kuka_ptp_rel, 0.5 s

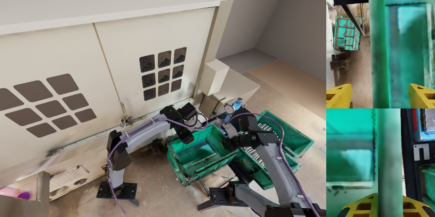R joints 0 61 61 -69 -13 -24, 222 -273 200, 36 23 -91, 46 -89 -4, 10. L joints -54 108 110 -67 7 9, 246 -60 226, 14 -40 -90, -90 -42 5, 55. Camera -123 56 858, 66 3 -75, 5 -100 1

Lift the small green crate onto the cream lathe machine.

R: PTP_REL {A1 -0.16, A2 0.06, A3 -0.06, A4 0.02, A5 -0.15, A6 0.05}
R: GRIP(0.0)
L: PTP_REL {A1 -0.03, A2 1.94, A3 -5.26, A4 6.38, A5 1.32, A6 -0.94}
L: GRIP(43.9)
